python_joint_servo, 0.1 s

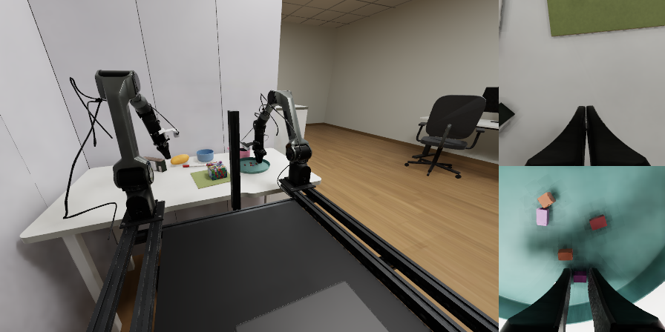R joints 3 121 -73 -2 46 -88, 371 -291 16, -3 0 -100, 100 3 -3, 16. L joints -4 101 -65 -16 60 89, 313 219 135, 0 -25 -97, -100 -6 2, 0. Camera -613 165 442, 85 -34 -39, -37 -93 0
right.servo_j([0.045, 2.105, -1.269, -0.031, 0.802, -1.544])
right.gripper.move(0.016)
left.servo_j([-0.067, 1.765, -1.136, -0.278, 1.045, 1.554])
left.gripper.move(0.000)

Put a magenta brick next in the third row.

right.servo_j([0.044, 2.106, -1.285, -0.030, 0.822, -1.545])
